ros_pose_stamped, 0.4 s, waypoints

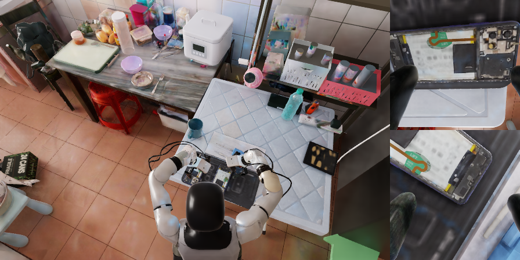R 334 -147 66, 9 45 -89, 97 14 17, 82. L 321 44 82, -5 -11 -99, -88 48 -1, 82. Camera -160 27 1158, 55 1 -83, -1 -100 -2
right_pose: {position: {x: 0.3343, y: -0.1467, z: 0.0658}, orientation: {x: -0.620, y: -0.747, z: -0.210, w: 0.114}}
right_gripper: {position: 0.0816}
left_pose: {position: {x: 0.3208, y: 0.0439, z: 0.0821}, orientation: {x: 0.511, y: -0.858, z: 0.035, w: 0.052}}
left_gripper: {position: 0.0822}

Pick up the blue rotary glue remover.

right_pose: {position: {x: 0.3565, y: -0.1593, z: 0.0794}, orientation: {x: -0.692, y: -0.659, z: -0.274, w: 0.111}}
right_gripper: {position: 0.0826}
left_pose: {position: {x: 0.3263, y: 0.0441, z: 0.0878}, orientation: {x: 0.655, y: -0.750, z: 0.074, w: 0.061}}
left_gripper: {position: 0.0826}
